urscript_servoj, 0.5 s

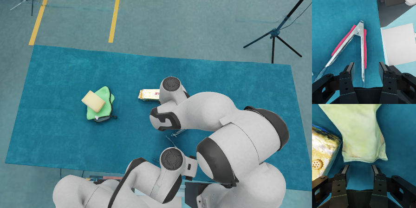R joints 31 21 -2 -138 1 159 46, 431 -7 20, 1 0 -100, -88 -47 0, 37. L joints -23 -23 -54 -170 -54 154 31, 136 -47 96, -1 -13 -99, -98 20 -1, 42. Camera 80 53 1109, 33 0 -94, 4 -100 1
servoj([0.5494, 0.3671, -0.0292, -2.4046, 0.0170, 2.7761, 0.7999]) # right
rq_move(145) # right
servoj([-0.3962, -0.3981, -0.9441, -2.9746, -0.9438, 2.6821, 0.5342]) # left
rq_move(129) # left

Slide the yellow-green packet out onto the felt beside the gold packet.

servoj([0.5494, 0.3671, -0.0288, -2.4026, 0.0170, 2.7696, 0.8046]) # right
servoj([-0.4094, -0.4444, -0.9498, -2.9800, -0.9831, 2.6463, 0.5613]) # left
